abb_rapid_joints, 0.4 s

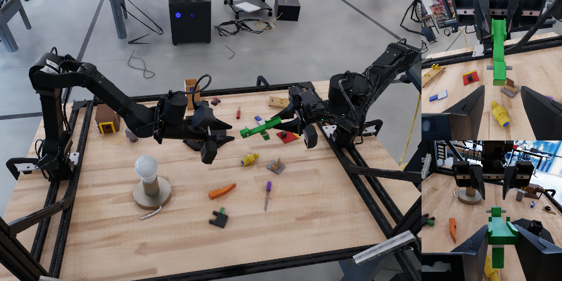R joints 29 39 16 6 31 -2, -50 -186 186, 8 96 -25, 98 -2 21, 24. L joints -8 105 53 38 -11 9, -43 -52 160, 4 -97 -26, -98 1 -20, 36. Camera -659 95 726, 72 -11 -69, -15 -99 0
T_ROB_R: MoveAbsJ [29.3,39.5,15.6,6.0,31.4,-2.0], vmax, fine, tool0;
T_ROB_R: g_MoveTo 23.9;
T_ROB_L: MoveAbsJ [-7.9,105.4,53.0,37.7,-10.5,9.4], vmax, fine, tool0;
T_ROB_L: g_MoveTo 35.7;

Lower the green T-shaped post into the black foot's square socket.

T_ROB_R: MoveAbsJ [29.3,39.5,15.5,5.9,31.4,-2.0], vmax, fine, tool0;
T_ROB_R: g_MoveTo 0.0;
T_ROB_L: MoveAbsJ [-7.2,107.8,56.1,37.2,-9.3,9.7], vmax, fine, tool0;
T_ROB_L: g_MoveTo 35.3;
